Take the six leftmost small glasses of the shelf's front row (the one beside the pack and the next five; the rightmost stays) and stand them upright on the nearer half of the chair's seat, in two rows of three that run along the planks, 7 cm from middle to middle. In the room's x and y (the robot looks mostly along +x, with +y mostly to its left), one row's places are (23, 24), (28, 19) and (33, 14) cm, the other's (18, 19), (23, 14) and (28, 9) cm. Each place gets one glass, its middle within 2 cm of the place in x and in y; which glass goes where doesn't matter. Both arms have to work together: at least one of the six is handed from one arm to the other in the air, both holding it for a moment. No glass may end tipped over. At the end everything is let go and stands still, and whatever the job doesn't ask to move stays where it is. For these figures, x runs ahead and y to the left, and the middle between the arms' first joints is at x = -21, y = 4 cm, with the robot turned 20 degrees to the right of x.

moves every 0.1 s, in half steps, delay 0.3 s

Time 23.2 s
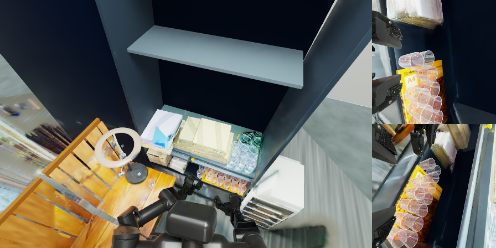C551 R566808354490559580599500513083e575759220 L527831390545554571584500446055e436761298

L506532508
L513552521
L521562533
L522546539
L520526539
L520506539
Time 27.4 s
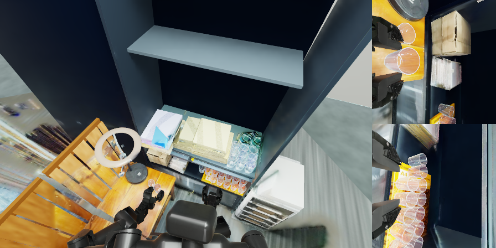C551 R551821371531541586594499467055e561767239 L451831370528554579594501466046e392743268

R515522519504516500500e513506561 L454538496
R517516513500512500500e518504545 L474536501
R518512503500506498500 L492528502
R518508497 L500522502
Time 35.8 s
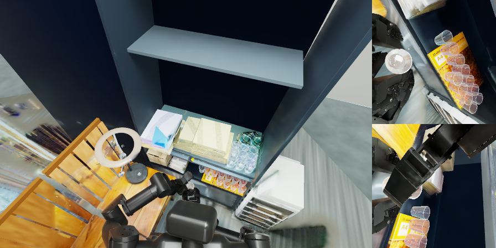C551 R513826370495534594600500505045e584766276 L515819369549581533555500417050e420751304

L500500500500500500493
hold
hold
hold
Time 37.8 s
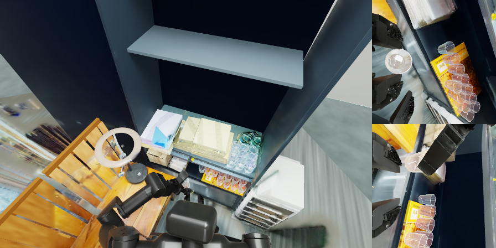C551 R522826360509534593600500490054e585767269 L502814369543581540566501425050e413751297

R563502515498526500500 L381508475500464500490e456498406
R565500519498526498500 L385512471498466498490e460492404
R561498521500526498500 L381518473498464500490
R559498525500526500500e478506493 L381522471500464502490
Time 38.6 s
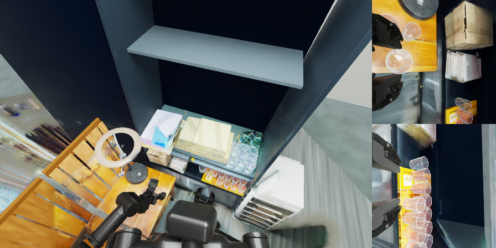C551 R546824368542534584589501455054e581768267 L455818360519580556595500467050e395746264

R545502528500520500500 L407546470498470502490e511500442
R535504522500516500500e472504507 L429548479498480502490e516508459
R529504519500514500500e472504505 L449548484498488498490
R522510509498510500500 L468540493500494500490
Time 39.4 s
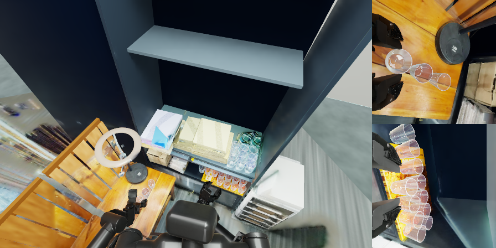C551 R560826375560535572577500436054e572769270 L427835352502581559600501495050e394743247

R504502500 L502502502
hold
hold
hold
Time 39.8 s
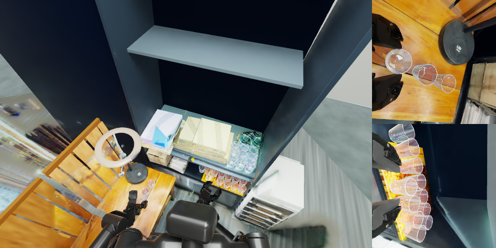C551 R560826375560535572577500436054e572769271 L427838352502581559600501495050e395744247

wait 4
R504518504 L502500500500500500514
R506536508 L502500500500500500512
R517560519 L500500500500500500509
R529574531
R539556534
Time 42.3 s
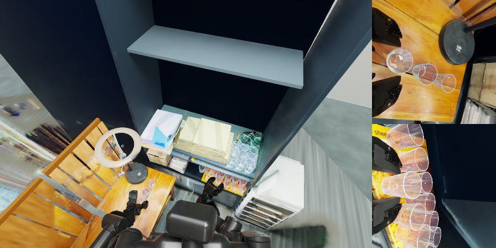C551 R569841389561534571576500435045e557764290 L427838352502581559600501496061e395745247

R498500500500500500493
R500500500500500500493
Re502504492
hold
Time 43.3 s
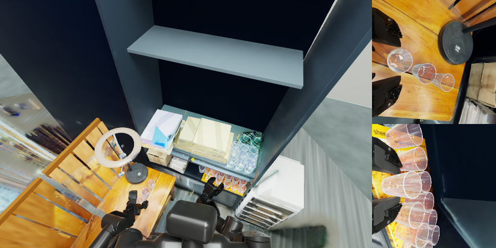C551 R569839387562534571575500434045e562765288 L427833351502581559600500496061e393742247

R429478469500472502490 L608440511500538500500
R417480466500468502490 L625452520500538500500
R413480470500466502490 L627460530502538500500e523546573
R411482472498466502490 L633466532502540498500
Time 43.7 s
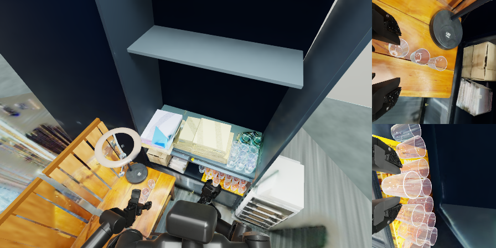C551 R559835382552534579584500445045e572766282 L442820349515581556597500474069e390738251

R411482474500466500490 L635468534502540498500
R411482476500466500490 L633474536502538500500
R413486476498466502490 L634480538502538498500
R413484480500466502490e515500487 L636484538500538498500
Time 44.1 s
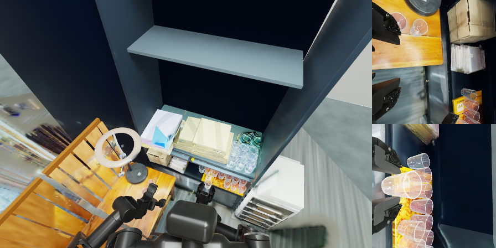C551 R542831377532534589594500467045e580766279 L468814354530581550586500449069e395745267

R413482482502466500490e509500488 L630488540500538500500
R429488481500474500490 L617492535502534500500
R439490485498476500490 L597500530502530502500
R450490492500482502490 L567508521500522502500
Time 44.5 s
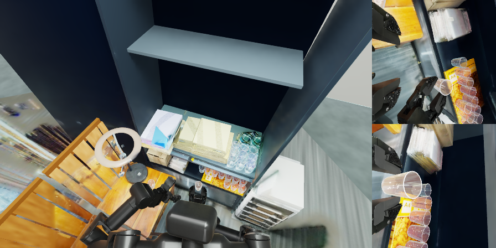C551 R524828373509534594600500491045e584766277 L495811361543581540569499427069e407752286

R468490497500488502490 L543510516502514500500
R482496495500494500490 L520510507502506500500
R492496500 L508504498
R496498500 L502502498
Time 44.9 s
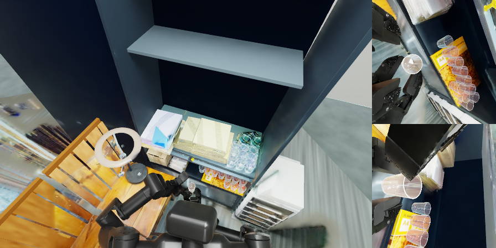C551 R514827370496535594600500504045e585765278 L510811366549581533556500417069e416752299

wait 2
L512512505
L522520511498502502500
L524526509
L518526511
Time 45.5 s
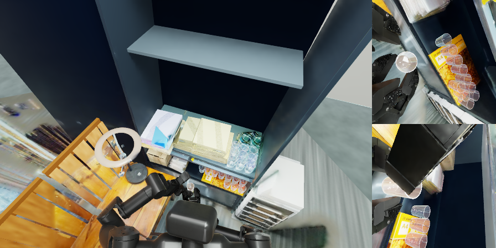C551 R514826370496535594600500505045e585765278 L511813367549581534556501417069e418752301

L512522507
L510514504
L506506502500500500493
L502504498500500500493
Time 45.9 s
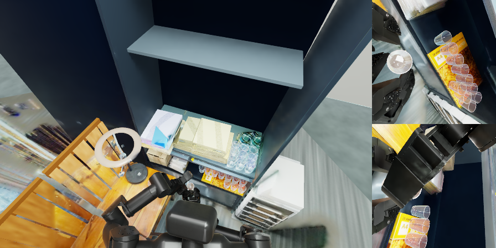C551 R514826370496535594600500505045e585765278 L515818369549581532555500417069e421752303

L500502498500500500486
L500502498500500500486
L500502498500500500486
L500502498500500500486
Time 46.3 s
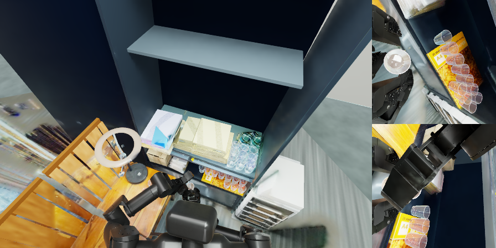C551 R514826370496535594600500505045e585765278 L516818369549581532555500417062e422753303

L500502498500500500486
L498502500500500500486
L498502500500500500493
L500500500500500500493
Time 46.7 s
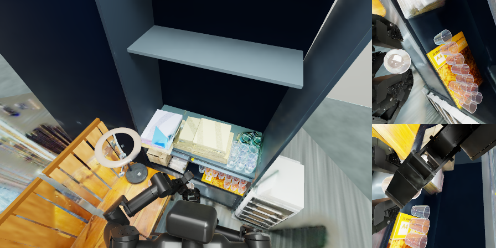C551 R514826370496535594600500505045e585765278 L516818369549581532555500417049e422753303

L500500500500500500493
hold
hold
hold
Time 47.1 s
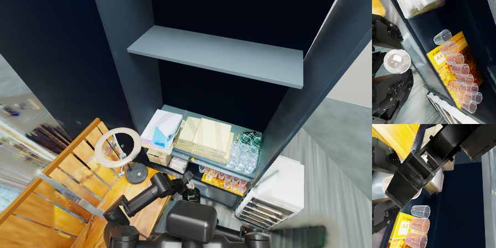C551 R514826370496535594600500505045e585765278 L516818369549581532555500417049e422753303

R500500500500500500514
R500500500500500500510
R500500500500500500508
hold
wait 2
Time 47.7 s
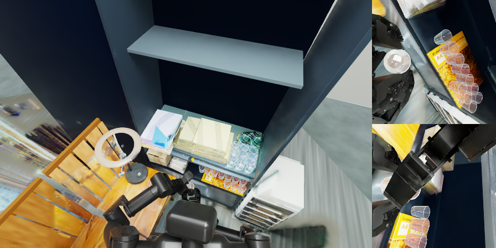C551 R513826370496535594600500505054e585765278 L516818369549581532555500417049e422753303

hold
R503504468 L500490500
R505508438 L500482500
R523510435498508500500 L482478503500492500490
R544504452498518502500 L462480506500486500490
R565498477500526502500 L430488495500476500490
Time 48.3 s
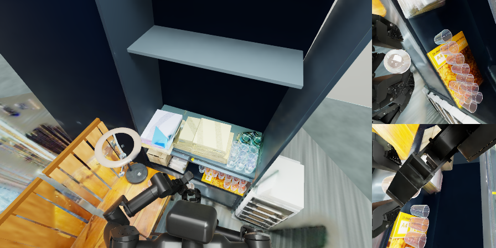C551 R514826365496534594600500504054e586765276 L516817369549581532555500416049e421753302

R579498489500530500500 L409490484500468500490
R584496500500530500500e506502466 L395500469498464500490
R582494504500530500500e504504464 L390504463498462498490
R586498508498532500500 L386512455498460498490
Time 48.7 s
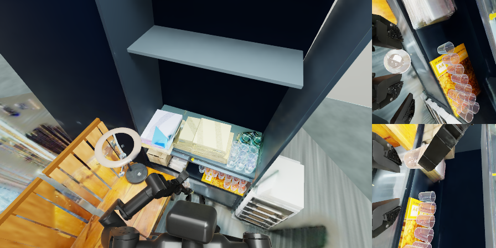C551 R526826359512534593599500487054e588766270 L503814369542581541568501427049e416754294

R584496512498530500500 L386514455498458500490
R581496516500530502500 L388522451498460500490
R583496518500530500500e487506475 L390526449498460500490
R583500520500530500500e479510473 L388534445498460500490e485484385
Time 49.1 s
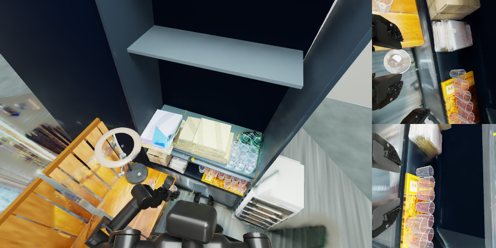C551 R543825361532534588594500466054e588766265 L480815361529581551586501449049e407755274

R587504516498532500500 L394538445498460500490e497484388
R579504520498530498500 L404544452498462500490
R565504523500526500500 L418548456498466500490
R551502522502520500500e472508497 L436552463498476500490
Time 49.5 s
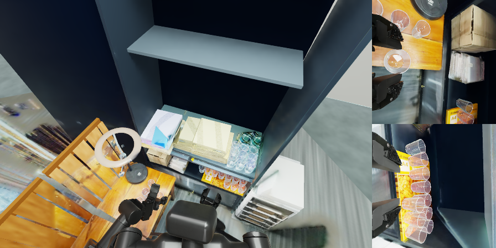C551 R559824365549535580585500447054e585767264 L458820352514580558597501476049e403753253

R543504518500516500500e470508493 L453552470498484500490
R532512507496512500500 L473546483498492500490
R524508507498508498500 L488540491
R510504504 L498530496
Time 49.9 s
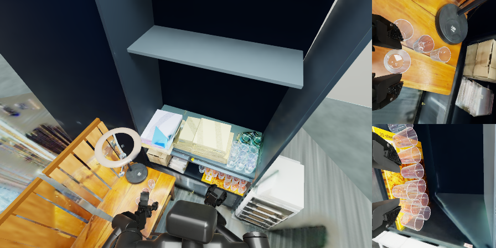C551 R569824369560534572577501436054e581768265 L444830346503581559600501494049e404750241

R506502502 L502524498
R504502500 L502512500
R504500500 L502504500
R504500500
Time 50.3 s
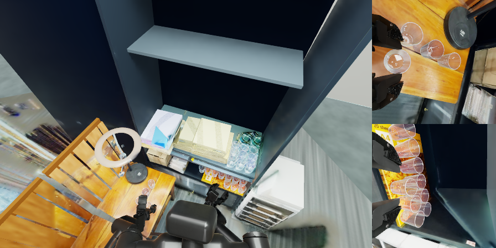C551 R571825370563534570575500433054e579769265 L442837345502581559600501495049e405750240

R504500500
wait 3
R504518502 L502502500500500500514
R506536506 L502500500500500500513
R517560515 L500500500500500500510
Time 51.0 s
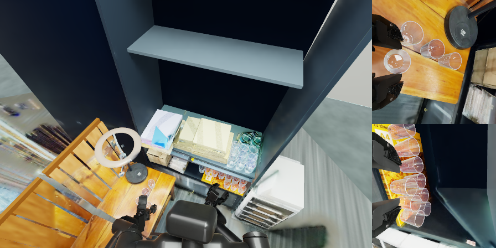C551 R572826370563534570574500433054e578769266 L442837345502581559600500495049e405751240

R527574525
R537556530
R541534532
R537512532
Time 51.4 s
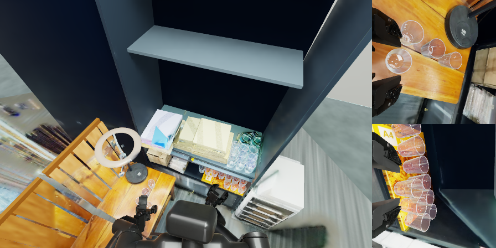C551 R574836374562534571575501434054e574769269 L443837345502581559600500495061e405751240

R529504527
R519500519
R513500513e511494521
R506502504500500502493e511496515
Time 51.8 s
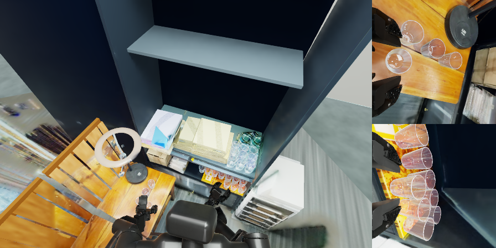C551 R580840380563534570574500433054e570768276 L443837345502581559600500495061e405751240

R498498504500498498493
R494502500500498500486
R496500500500500500486
R498500500500500500486
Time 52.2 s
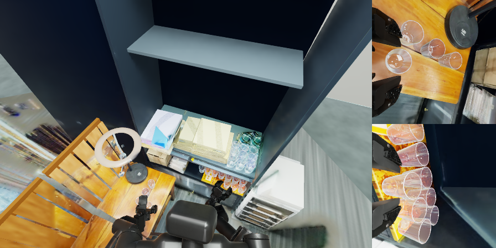C551 R583840381563534569574500433050e571768278 L443837345502581559600500495061e405751240

R498502500500500500486
R498502500500498500493
R498500500498498500493
R500500500500500500493
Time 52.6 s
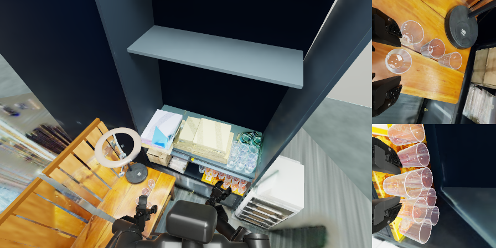C551 R582840381563534569574500432044e571768278 L443837345502581559600500495061e405751240

hold
hold
hold
hold
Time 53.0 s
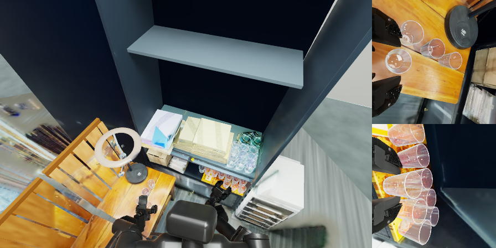C551 R582840381563534570574500433044e571768278 L443837345502581559600500495061e405751239

R492494490 L501480486
R483486481 L499458474
R465480474500494500490 L513442477498512500508
R453478474500488502490 L529432485498524500508
R433476475500478502490 L558432509500532502507
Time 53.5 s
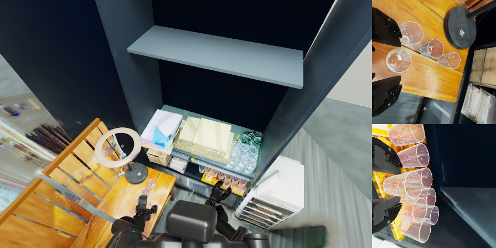C551 R581839380564534569574500432044e573768276 L443833343503580559600500496061e403749239

R413474476502470502490 L583440522500536502500
R399476477502468502490 L602448537502538498500
R395480479500466500490 L606458541502540498500
R393480485500464502490 L608468543502540500500
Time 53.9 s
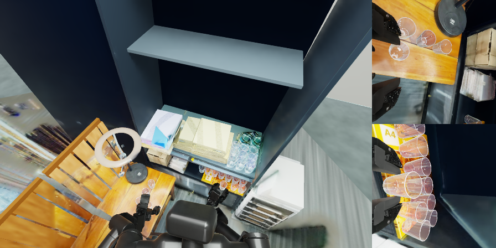C551 R569834375553534577582500443044e579768270 L454820343514582556597500475069e399747245

R394482487500464502490 L606472547502538500500e541542606
R394482489502466500490 L610478549500538500500e547536610
R392482491502466500490 L610480551502538500500
R394482493500466502490 L610484553502538500500
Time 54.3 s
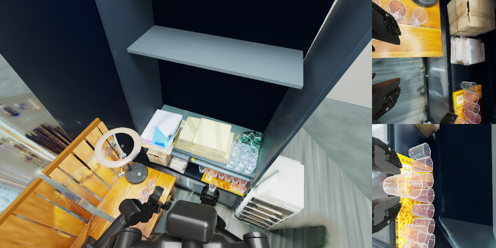C551 R548831372532535588594500466044e583768267 L475813350530581550586500449069e402752264

R394480495500466502490 L608490551502538500500
R408484498502470502490 L594496546502534500500
R420484498502474500490 L578500540502530502500
R442488499502482500490 L555506528502520502500
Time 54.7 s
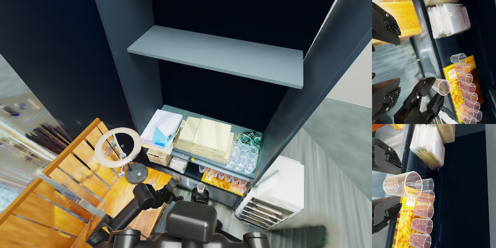C551 R527828370510536593599500489044e583767268 L498811360543581540569499427069e411755285

R456488502502486502490e492502500 L537510520502514500500
R478494501500494502490e494502494 L516510507500508502500
R496496500 L504504502
hold
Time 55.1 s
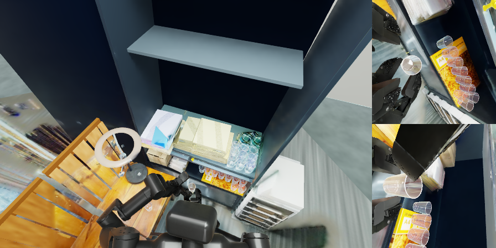C551 R514827370496535594600500505044e583767269 L510812366549581533556500417069e417753299

R498496502 L500504498
R498496502 L500504498
hold
hold
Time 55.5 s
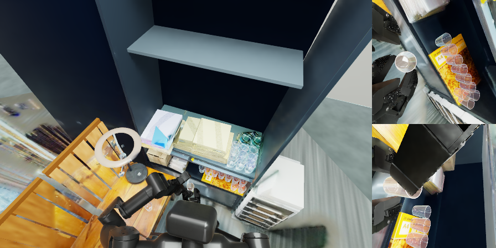C551 R514826370496535593600500505044e582768269 L511812366549581533555500417069e418752301

hold
L508510506
L515520513
L522524511
L520526511
L514520507
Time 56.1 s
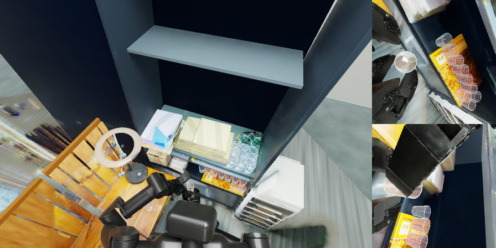C551 R513826370496535594600500505044e582768269 L512814367548581533555501417069e419753301

L510514504
L506506502500500498493
L504500500500500498493
L500500500500500500486
